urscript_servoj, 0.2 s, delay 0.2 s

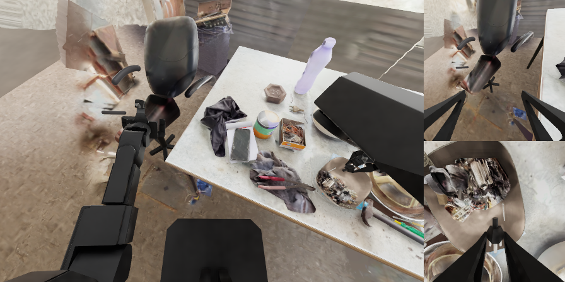R joints -65 8 -119 -72 -98 -16 -70, 432 -497 63, -7 17 -98, 95 30 -2, 29. L joints 5 -8 1 86 0 0 -34, 607 274 105, 85 10 -52, 2 -99 -15, 99. Torso joints 0. Base. Camera 218 25 615, 50 0 -86, 0 -100 1
servoj([-1.1309, 0.1477, -2.0721, -1.2511, -1.7120, -0.2808, -1.2132]) # right
rq_move(181) # right
servoj([0.0952, -0.1431, 0.0112, 1.5034, -0.0047, -0.0025, -0.5873]) # left
rq_move(2) # left
set_torso([0.000])
set_base([0.000, 0.000, 0.0000])

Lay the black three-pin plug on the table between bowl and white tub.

servoj([-1.1976, 0.1468, -2.0826, -1.1586, -1.7993, 0.1210, -1.2002]) # right
rq_move(254) # right
set_base([0.000, 0.000, 0.0003])
